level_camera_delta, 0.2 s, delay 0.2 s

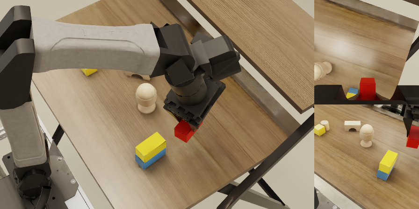R 59 792 496, 24 93 27, 79 -3 -61, 27. Camera 900, 0 82 57, 100 0 0

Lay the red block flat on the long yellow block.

R422512479500527506473
